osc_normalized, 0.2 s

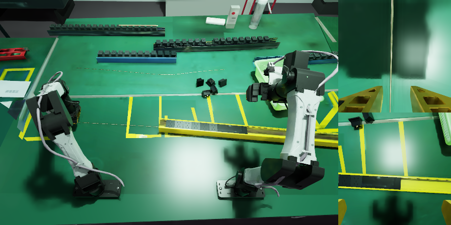R 277 -362 314, 48 -3 -88, -4 -100 1, 94. L 344 486 30, -3 2 -100, 100 -1 -3, 26. Camera -187 7 907, 55 -1 -84, 0 -100 1

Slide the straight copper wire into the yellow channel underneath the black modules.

[0.000, 0.000, 0.000, 0.000, 0.000, 0.000, -1.00, 0.020, 0.219, -0.026, -0.007, 0.005, 0.001, 0.45]
